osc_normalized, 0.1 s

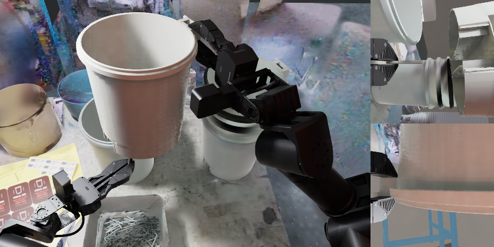R 598 -51 597, 87 49 -4, 7 -4 100, 32. L 488 124 249, 71 -70 -9, -71 -70 -6, 5. Camera 3 -5 975, 66 -3 -75, -2 -100 2

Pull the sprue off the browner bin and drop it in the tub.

[0.009, -0.075, 0.054, -0.002, -0.002, -0.016, 1.00, -0.040, 0.003, -0.032, 0.041, 0.008, -0.021, 1.00]
